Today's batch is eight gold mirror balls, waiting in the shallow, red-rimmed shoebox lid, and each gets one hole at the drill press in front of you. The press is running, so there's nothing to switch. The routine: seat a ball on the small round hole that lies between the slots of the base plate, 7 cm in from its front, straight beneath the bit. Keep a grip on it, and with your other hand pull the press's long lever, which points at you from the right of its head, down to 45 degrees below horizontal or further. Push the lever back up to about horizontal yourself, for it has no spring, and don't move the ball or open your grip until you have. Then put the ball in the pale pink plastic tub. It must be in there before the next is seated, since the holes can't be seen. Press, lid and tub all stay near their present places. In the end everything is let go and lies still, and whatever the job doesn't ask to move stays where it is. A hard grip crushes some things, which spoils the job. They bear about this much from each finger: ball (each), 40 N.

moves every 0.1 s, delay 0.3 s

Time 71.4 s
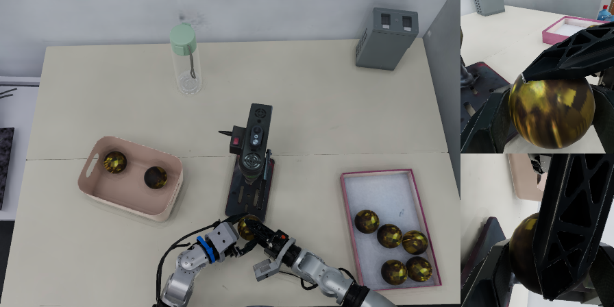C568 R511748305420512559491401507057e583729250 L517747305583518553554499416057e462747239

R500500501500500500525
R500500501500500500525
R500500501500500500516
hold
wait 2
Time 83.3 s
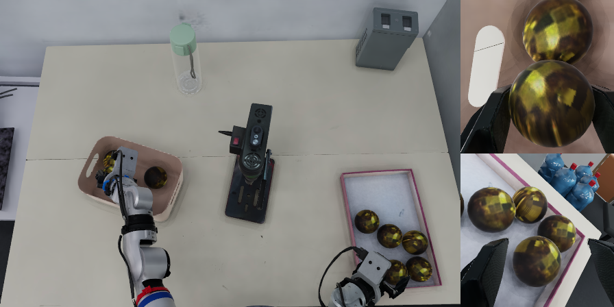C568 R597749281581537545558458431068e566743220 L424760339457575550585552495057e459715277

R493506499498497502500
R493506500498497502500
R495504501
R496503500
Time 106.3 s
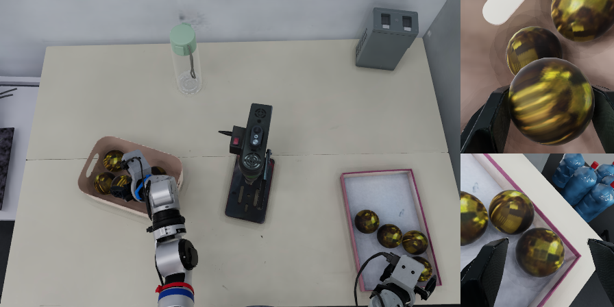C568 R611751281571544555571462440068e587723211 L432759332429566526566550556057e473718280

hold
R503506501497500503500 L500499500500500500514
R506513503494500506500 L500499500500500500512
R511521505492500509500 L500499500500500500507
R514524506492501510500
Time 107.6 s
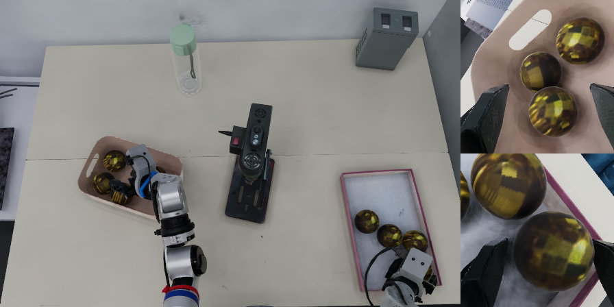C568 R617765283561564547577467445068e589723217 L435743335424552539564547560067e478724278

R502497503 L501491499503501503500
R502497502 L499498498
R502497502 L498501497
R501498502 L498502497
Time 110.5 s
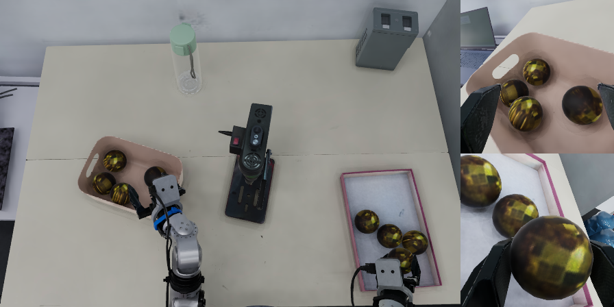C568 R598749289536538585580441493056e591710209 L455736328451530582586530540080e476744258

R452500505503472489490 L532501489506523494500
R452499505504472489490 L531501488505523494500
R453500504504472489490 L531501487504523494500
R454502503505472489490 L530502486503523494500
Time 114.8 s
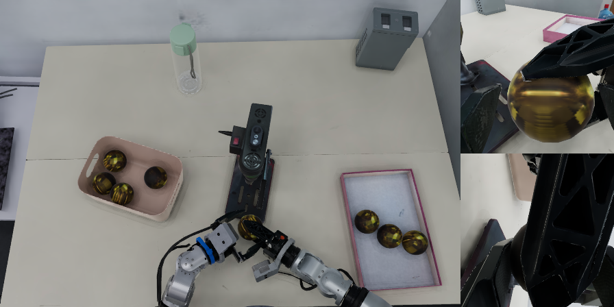C568 R510748305420512559491401507056e582731248 L517748305583518553554499416081e464747237

L500500500500500500494
L500500500500500500494
L500500500500500500494
L500500500500500500504
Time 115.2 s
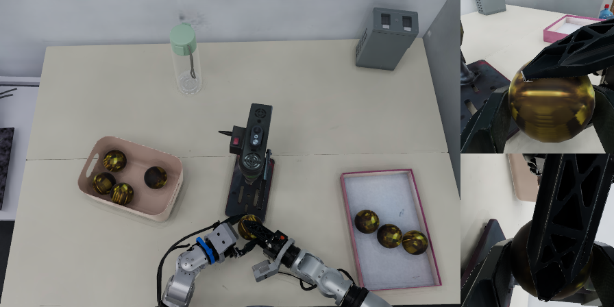C568 R510748305420512559491401507057e582731248 L517748305583518553554499416057e464747237

hold
hold
hold
R500500500500500500525
R500500500500500500525
R500500500500500500515
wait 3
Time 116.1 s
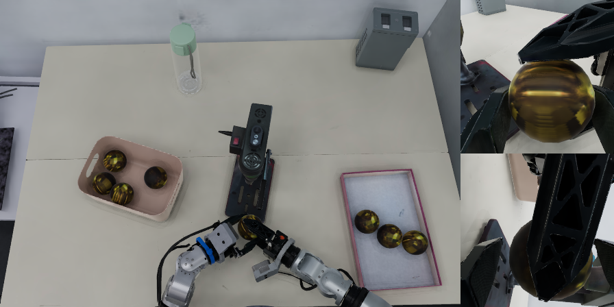C568 R510748305420512559491401507080e582731248 L517748305583518553554499416057e464747238

hold
R510499493 L496503509
R521498486 L492507518499498501500
R528483484502502498500 L484514531498495502500
R528467486505503496500 L479519539498494503500
R518445497508506494500 L481522543498494503500
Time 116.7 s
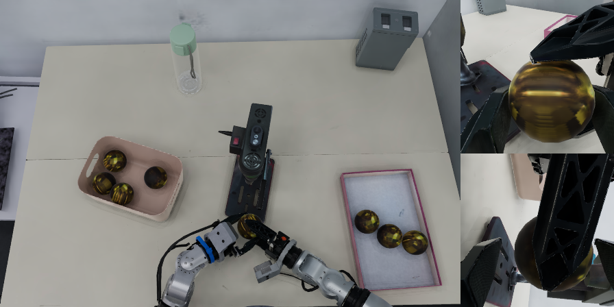C568 R515748302421514560489401508080e586727245 L515749309582519554555499417057e464747241

R509431507509508492500 L485523543497494504500
R499430515508508492500 L498522535498494504500
R496436520507508492500 L509520528498495504500
R486462525503506495500 L513515519499497504500
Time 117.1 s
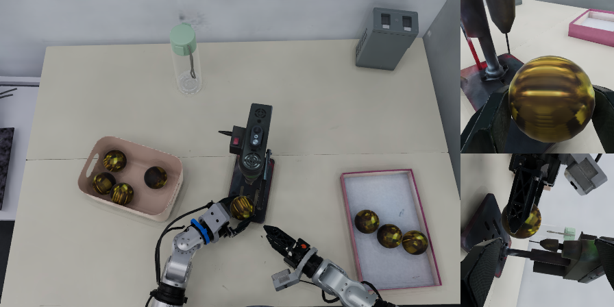C568 R522730301427516566480402501080e591719244 L511755323578522559561497420057e466746249

R479484528501504497500 L512510514500499504500
R481501525498503498500 L506507509501500503500
R489507522499503497500 L504505506501500503500
R496506513499502498500 L502504503501500503500
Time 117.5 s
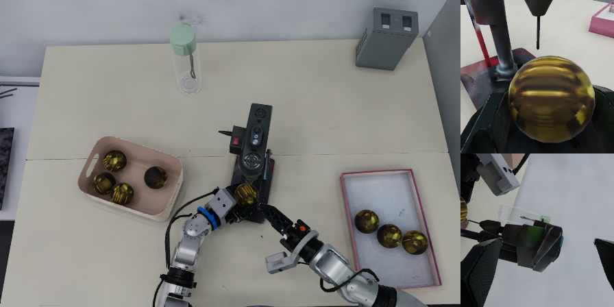C568 R516715308429515569476403497080e589717251 L516759329576524561563496423057e470744255

R500503508 L502503502502501503500
R502500503 L501503502501501503500
R501499502 L501503502
R501498502 L501503501
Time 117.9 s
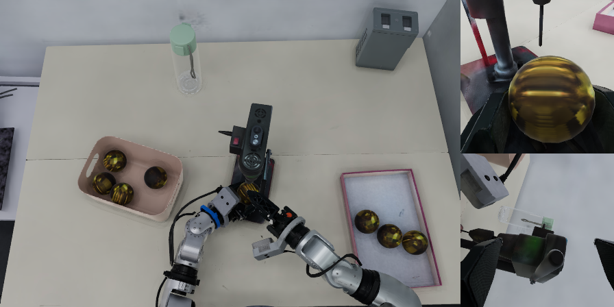C568 R513718313431518570474403499080e585719258 L516760330576523561563497423057e471744256

R501498502 L501503501
R501498502 L501503501
R501498502 L501503501
R501498502 L500503501
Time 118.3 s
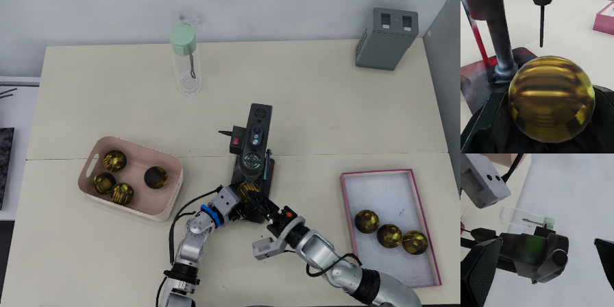C568 R513718313431518570474404499080e585719258 L516760330576523561563497423057e471744256

R501498501 L500503500
L500503500
L500502500
L500502499
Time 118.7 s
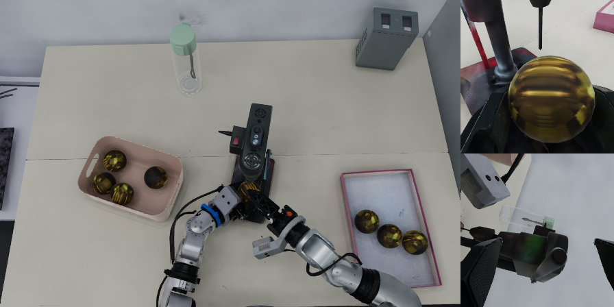C568 R513717314431518571473404499080e585719258 L517760330576524561563499422057e471744257

L499502499
L499502499
L499502499
hold
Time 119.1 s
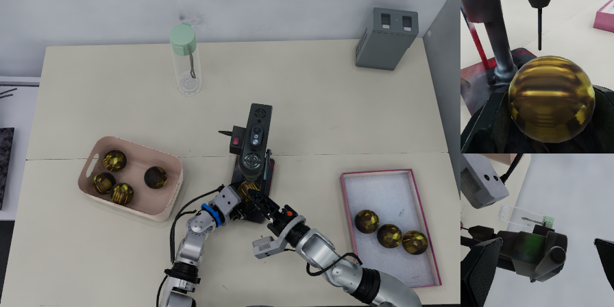C568 R513717314432518571473404499080e585719258 L517760330576524561563499422057e471744257

L499502499
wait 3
R500500500500500500460
R500501500500500500460
R500501500500500500460
R500501500500501500468
R500501500500500500481
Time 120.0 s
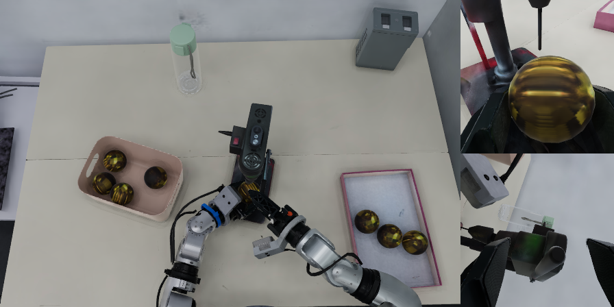C568 R513717314432518571473404499047e585719258 L517760330576524561563499422057e471744257

R499501500500500500494
R498502499
hold
hold
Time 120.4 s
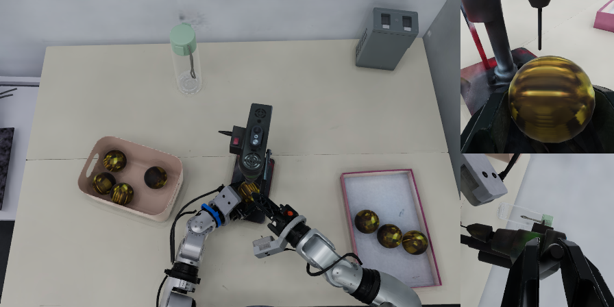C568 R514717314432518571473404498016e585719258 L517760330576524561563499422057e471744257

R500506501504500498500
R500511501508499497500
R500521501513499495500
R500528502517498493500
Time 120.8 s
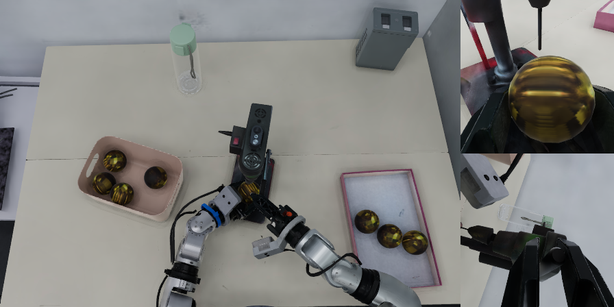C568 R513717314432517571473404497016e585720258 L517760330576524561563499422057e471744257

R500531505520498492500
R500531507521498491500
R500531509521499491500
R501530510521499491500
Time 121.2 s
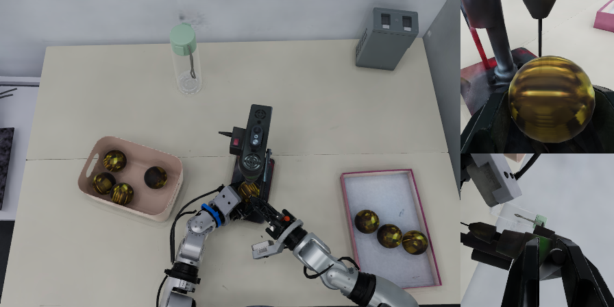C568 R513725315431507572467408478016e584723256 L517760330576524561563499422057e471744257

R502529512521499491500
R503528514520499491500
R503524515517500491500
R503521514515500492500
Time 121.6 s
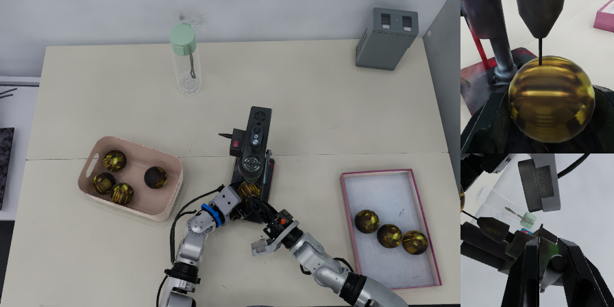C568 R513734319430495571459421455016e580727256 L517760330576524561563499422057e471744257

R503513510511501494500
R503509507507501496500
R502500500499501499500
R501496495492501502500
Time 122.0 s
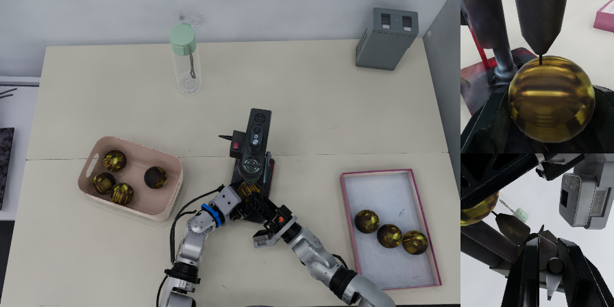C568 R514741323429488569454434440016e576730257 L517760330576524561563499422057e471744257

R500487489485500505500
R497479485482500508500
R495472483480500509500
R494468483479500510500
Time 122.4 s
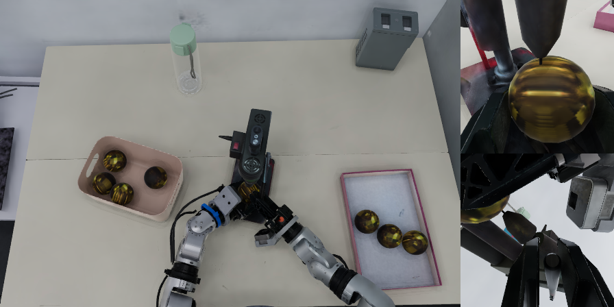C568 R515741322430493571452431446016e578730257 L517760330576524561563499422057e471744257

R495466485479500511500
R496465487479500511500
R497464490479500510500
R497464492480501509500
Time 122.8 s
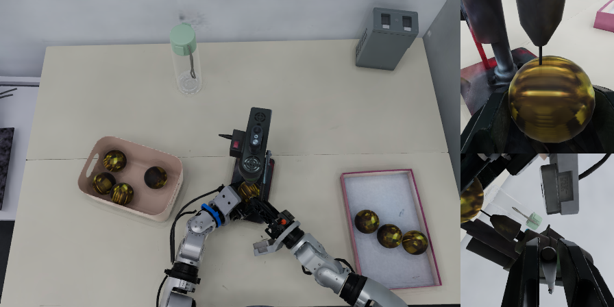C568 R514732316432506573460414469016e583725255 L517760330576524561563499422057e471744257

R498466495483501508500
R499470497485501508500
R500478498490501506500
R500484499494501504500
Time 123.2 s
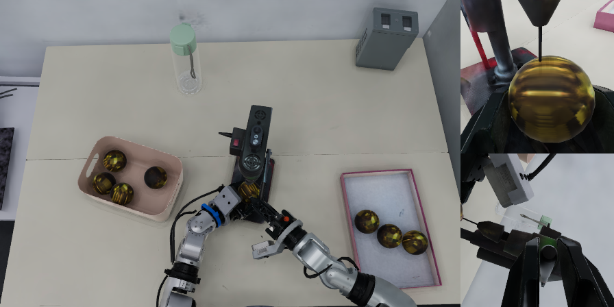C568 R513723314432516572468406490016e584722256 L517760330576524561563499422057e471744257

R500490500498501502500
R500492500
R499493500
R499494500
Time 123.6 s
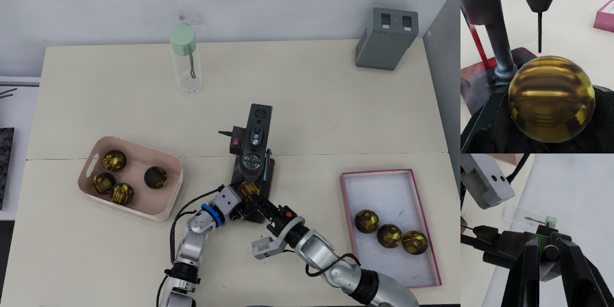C568 R514719314433520571472404501016e584720258 L517760330576524561563499422057e471744257

R499494500
R499494500
R499494500
R499496500
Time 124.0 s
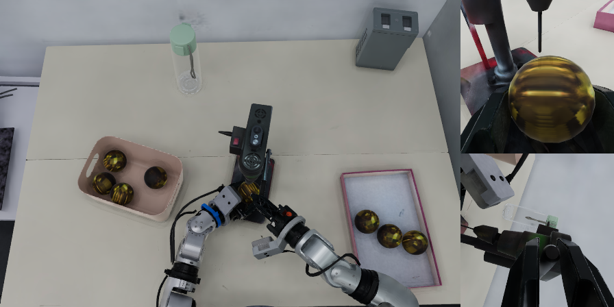C568 R514718314433520571472404501016e584720258 L517760330576524561563499422057e471744257

R500498500
hold
hold
hold
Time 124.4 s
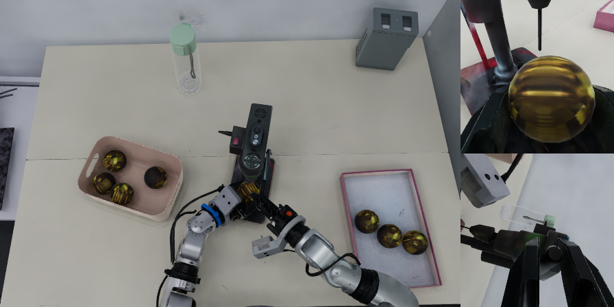C568 R513717314433519571473404500016e584720258 L517760330576524561563499422057e471744257

hold
R509498491500499500540 L494496494
R517496483500499500540 L487491489
R535505481494502502538 L475482483500497501500
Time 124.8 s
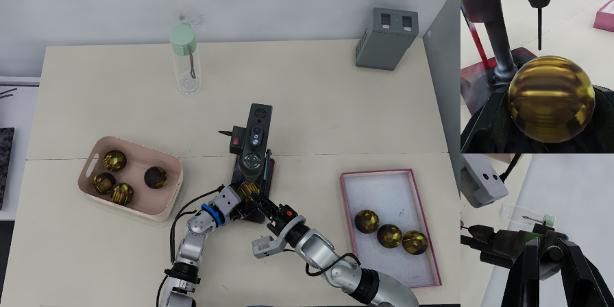C568 R513717314432519571473404500016e585720257 L517760330576524561563499422057e470744256

R545510483490503505519 L467473480500495501500
R554520497484506509507 L459457486502488502500
R555524508482507513500 L455441495505483503500
R560530518479511515500 L450437505509478503500
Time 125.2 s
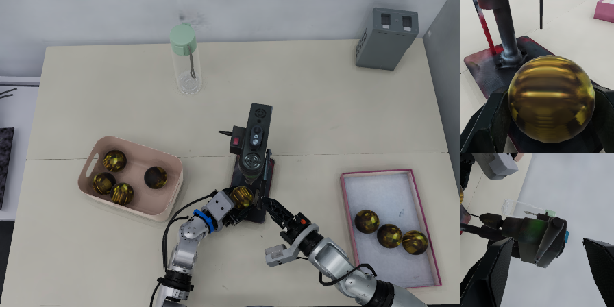C568 R525719308435521573476403506067e591716248 L508760324572532562566499425057e466745251

R563533519478512515500 L446442509511475503500
R562533515479514515500e501502487 L441454513510474505500
R562533510479516515500e500505489 L437462515508474508500
R559530503480519515500 L432474516504475512500
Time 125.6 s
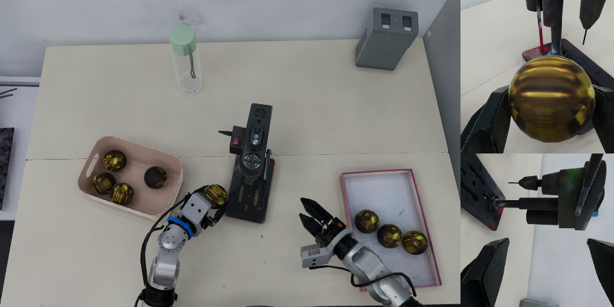C568 R548730312440527575498405532068e595711235 L487743326547532582585509448057e459743248

R557527498480520515500 L428482516501474514500
R553523493482521515500 L428491515496476514500
R551520491484522514500 L432497514491478513500
R548517487485523514500 L450506509484488511500
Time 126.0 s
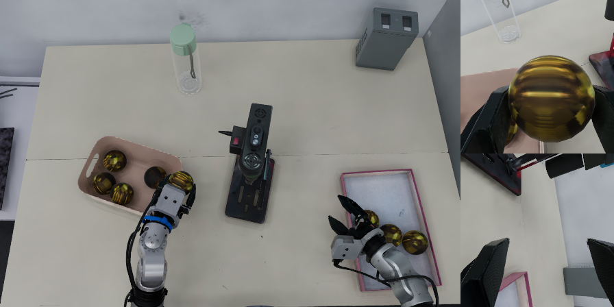C568 R568740312452534581524417549068e595711230 L465737332516536592594523474057e455739252

R547515485486524514500 L469514504478496509500
R545513483488525514500 L486520500475503506500
R544511482489526514500 L495522499474506504500
R538510483491523513500 L500525498473508502500
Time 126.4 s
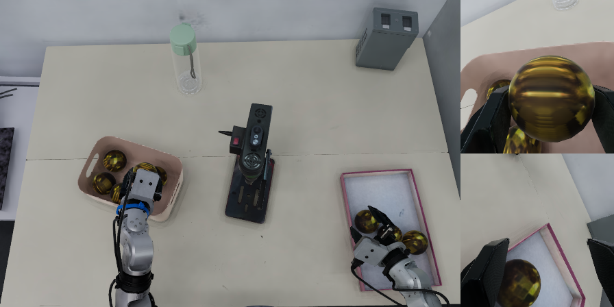C568 R581746307466539585549430552068e595710225 L449740334498553585593533482057e450731258

R532508485493520512500 L502529497472508500500
R522507490495514508500 L501530496475506499500
R515507491496509506500 L500528496478505499500
R508505494497504503500 L499518498486503499500
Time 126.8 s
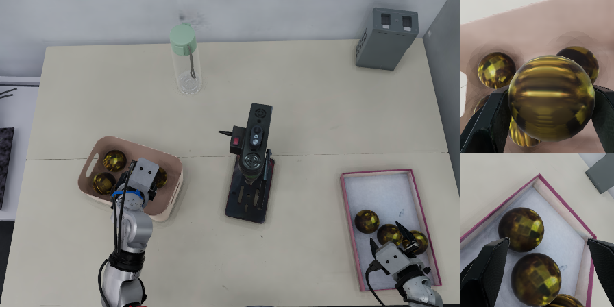C568 R595749301484543589572444540068e595707220 L447749333498578562588530464057e447721264

R506506494497502502500 L500509501492503499500
R505506495497501500500 L500500504
R504506495497501500500 L500493507
R503505495497501500500 L500490508504501500500
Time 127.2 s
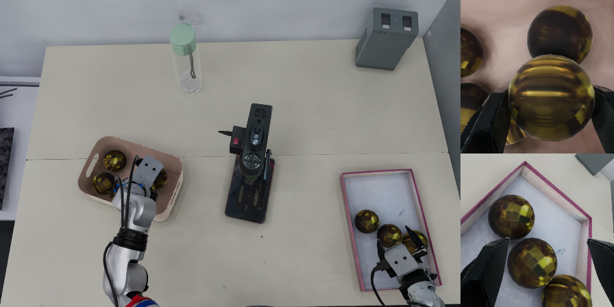C568 R597749300488543589578448536068e595707218 L447758330500591541587521455057e449716269

R503505495497501500500 L501489509504501500500
R503504496 L501489509505501499500
R501502498 L501489509504501499500
R501501499 L500491507504500499500
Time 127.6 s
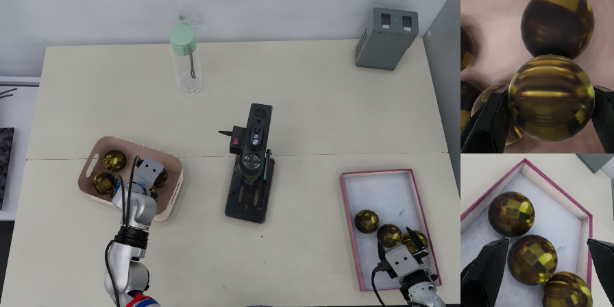C568 R598750299489545589578449536068e595707218 L447759329500592539586520454057e450715270

L499494504
L500497502
hold
hold
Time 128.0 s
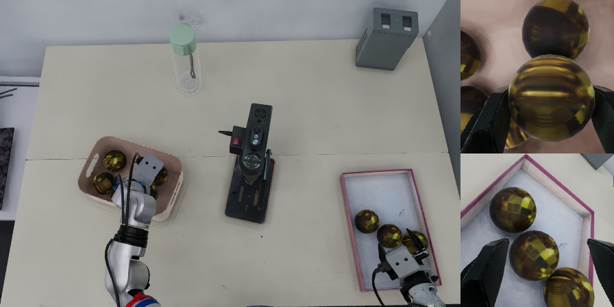C568 R598750299489545588578449536068e595707218 L447757331501591542587521454057e450715270

hold
hold
R500504501496500500500 L499500500500500500514
R501507502493499499500 L499501499500500500512
R501514505487499498500 L500501499499500500508
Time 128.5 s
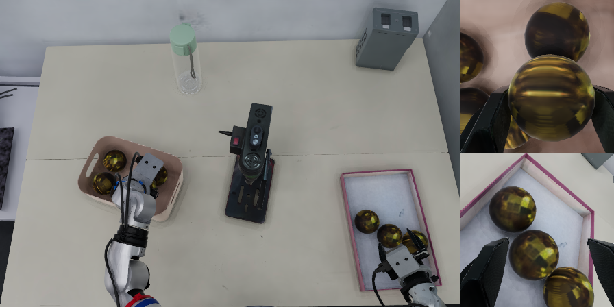C568 R598751299489546588578449537068e595706219 L448757332501590543586521454058e450715270

R501520506483499497500 L500500500
R502525506480500497500 L500494501504500500500
R504528504480501497500 L500488502509499500500
R506529502484501498500 L503476504517498499500
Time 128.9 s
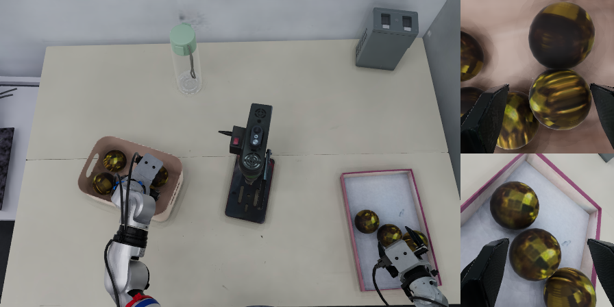C568 R598753301488556582576452544068e596706222 L447756331501590543587521454068e449715270

R506527500487501498500 L505468507523497498500
R506523500491500498500 L507464507528496496500
R504520501493500498500 L506462508530494495500
R503513500496500498500 L506463508530494494500
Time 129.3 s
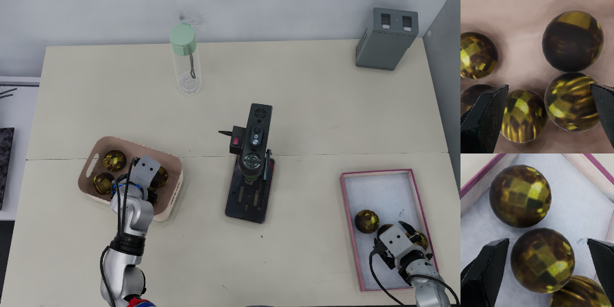C568 R599760304488570571576460552068e596707229 L446752332498583556587529461068e448719266

R502507499 L503465507530493494500
R501503499 L502469505527494495500
L500471505525494497500
L498478503518496499500
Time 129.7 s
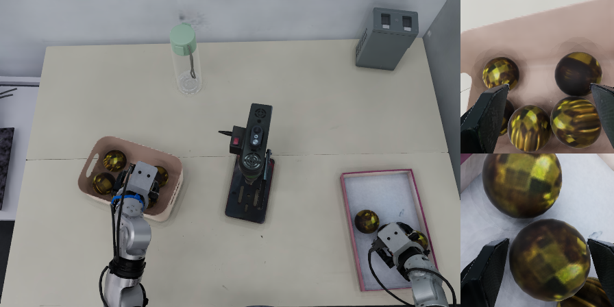C568 R600765304489574566576463554068e596710232 L448742334497557582593532481068e449729259

L499486502511498500500
L500492501505499500500
R499499502 L502497500
R499499501 L502499500
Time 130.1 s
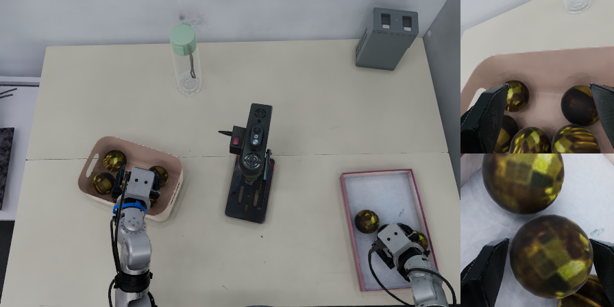C568 R600766304490575566575463554068e596710232 L448735336494540591594532492068e451734256

L502500500
L502501500
L502500500
hold
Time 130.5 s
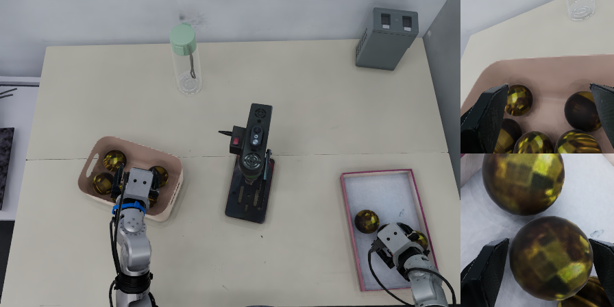C568 R600765304490574566575462554068e596710232 L448734336494539592594532492068e452735256

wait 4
R500500500500500500480 L501501500500500500513
R500500501500500500480 L501501500500500500513
R500500500500500500490 L500501500500500500508
R500500500500500500492
R499500500500500500492
R500500500500500500492
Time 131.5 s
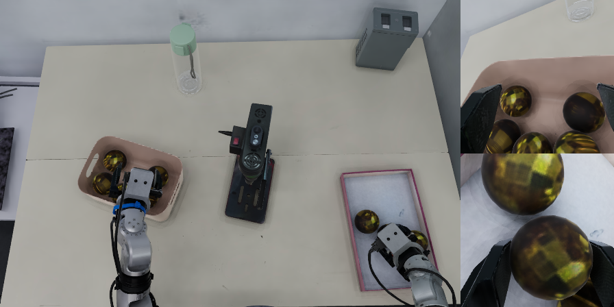C568 R600765304490574566575462554057e596710232 L448735336494539592594532492080e452735256

hold
R500493500504499501490 L507501497501502499500
R500486500509499501490 L513502495502504498500
R495473501517496501490 L519501494503506496500
R488460505523492502490 L521499494504507495500
R476455507527488500490 L528500491504510493500
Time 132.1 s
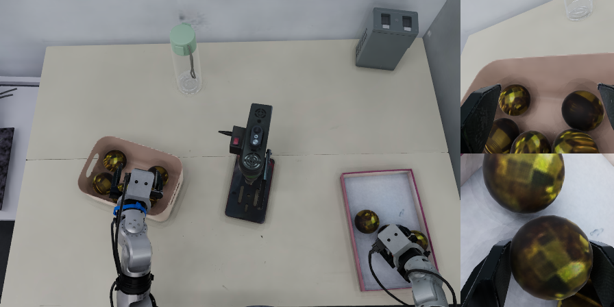C568 R601765303490573568575461553056e596709230 L450736335496539592594532491080e452736255

R467454509529485499490 L534501488504513492500
R454462507527481495490 L537500486504514492500
R447470504524480493490 L538500486505515491500
R439484500519479491490 L538501485504516491500
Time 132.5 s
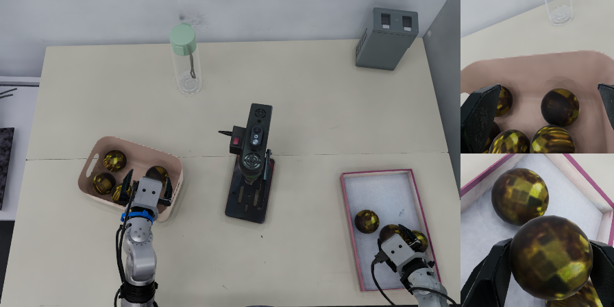C568 R596753303483552583569446548056e596708225 L457737331507536593595526483080e454739250

R435493497516478489490 L537501483504516492500
R432500495515477488490 L537500482503516492500
R432503494515478487490 L537501481503517492500
R431504493515478487490 L536502480502517492500
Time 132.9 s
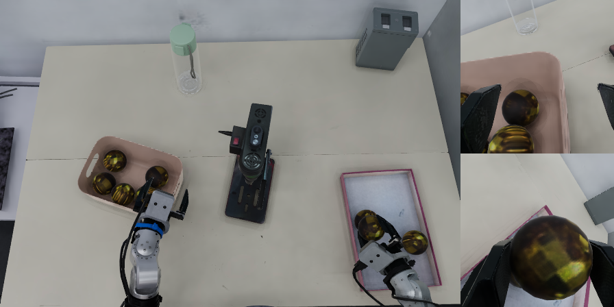C568 R574745306464532588546425546056e595711224 L470739324527531591592518466080e456743243

R430505493515478487490 L535503478501517492500
R429505492516478488490 L535502478501518492500
R429506491516479489490 L535502477501518493500
R429506490516479489490 L534502477501518493500
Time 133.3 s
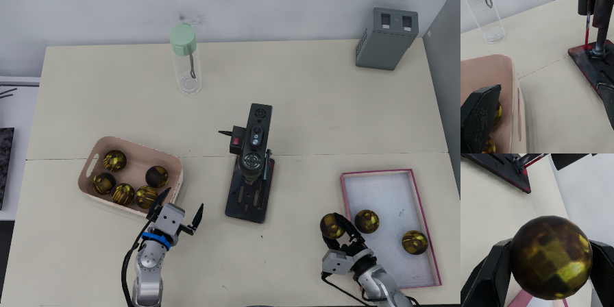C568 R553745307448524582524412541056e593717229 L479741318542528586587513453080e456744238

R428505490517478489490 L534503476500518492500
R433506490516479491490 L533503476500518492500
R440508491515482492490 L532503476499517492500
R456507491510487494490 L532504476499517493500
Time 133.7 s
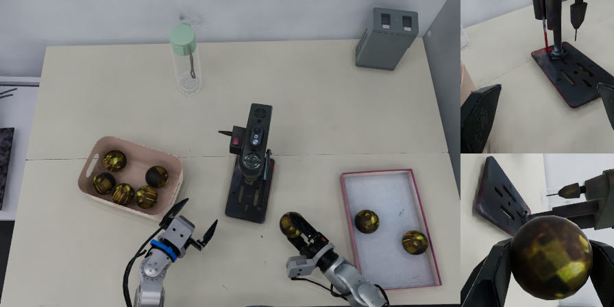C568 R528745307431515571503403524056e588727237 L488742310559524577577509437080e457745233

R468504491507490496490 L532505476498517492500
R483502493503494498490 L538506483498516493500
R489499495502496500490 L544508491497515493500
R493498495 L542508503497510495500
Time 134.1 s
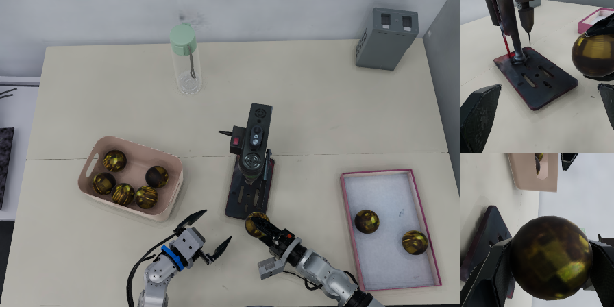C568 R513748306422513561491401509056e582733245 L498744303574521564564505424080e457745230

R493496496 L535510511498504498500
R493495495 L527510512
R493496495 L522509509
R494496496 L513506504
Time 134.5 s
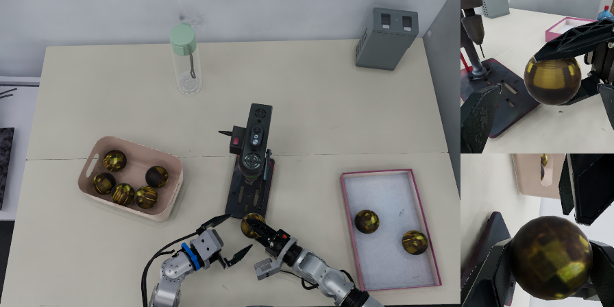C568 R512749306421513560490401508056e581733246 L513745303583517554554501416080e461747235

R496496498 L507504500
R498497499 L503502498
L503501498
L503501498
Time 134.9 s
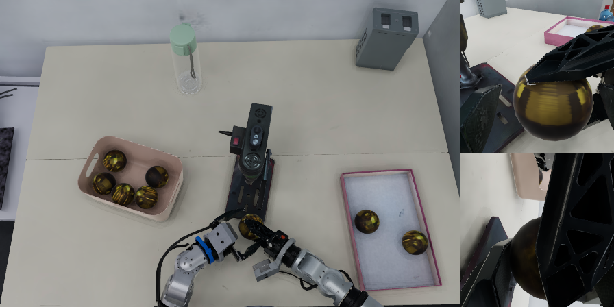C568 R510748305420512559491401508056e581733246 L516747305583518553554500416080e463747238

L503500498
L502500499
L502500499
hold
